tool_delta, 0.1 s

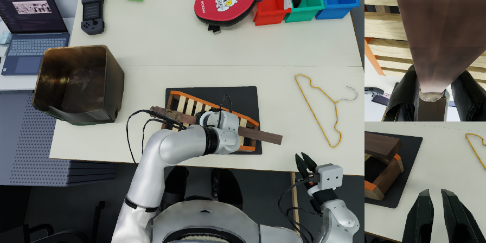R 296 592 35, -17 43 89, 98 0 19, 12. L -7 609 153, -41 87 27, -25 17 -95, 28. Camera 701, -8 97 24, 100 9 0

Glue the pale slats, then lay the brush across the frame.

R500500500500500500499 L500500499500500500472
